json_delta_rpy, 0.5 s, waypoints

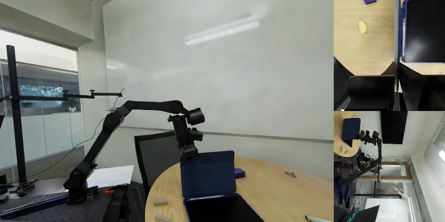R 461 95 180, 20 14 -97, 19 -98 -10, 2. Camera 433 -491 436, -10 99 -7, 99 10 -4

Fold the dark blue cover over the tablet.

{"arm": {"position": {"x": 5.2, "y": -26.2, "z": 3.2}, "rotation": {"roll": 1.9, "pitch": 0.5, "yaw": 0.0}, "grip": 0.00}}
